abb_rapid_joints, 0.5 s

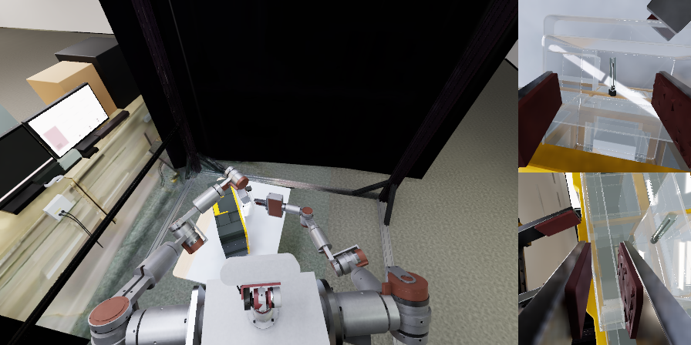R joints 137 -90 -109 -33 105 57 -4, 654 -2 286, 37 92 -9, -14 -4 -99, 15. L joints -148 -104 145 -51 -35 82 20, 673 59 312, 21 -17 -96, -93 -34 -14, 56. Camera -121 0 1387, 67 -2 -74, -6 -100 -3
T_ROB_R: MoveAbsJ [136.9,-90.4,-109.3,-32.7,105.2,56.9,-3.9], vmax, fine, tool0;
T_ROB_R: g_MoveTo 15.2;
T_ROB_L: MoveAbsJ [-147.8,-104.1,144.8,-51.1,-35.5,82.4,19.9], vmax, fine, tool0;
T_ROB_L: g_MoveTo 56.4;

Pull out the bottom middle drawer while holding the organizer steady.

T_ROB_R: g_MoveTo 10.0;
T_ROB_L: MoveAbsJ [-148.7,-104.1,144.7,-51.7,-35.8,83.6,19.5], vmax, fine, tool0;
T_ROB_L: g_MoveTo 56.9;
